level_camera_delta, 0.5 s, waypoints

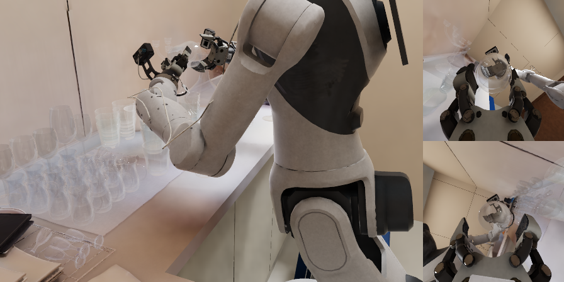R -56 179 1330, -87 -17 -47, -28 94 19, 108. L -100 186 1250, 21 -37 90, 64 -65 -42, 70. Camera 509, 0 35 94, 100 1 0

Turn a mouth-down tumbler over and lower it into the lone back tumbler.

R500500500499500501501 L498496499501500500479
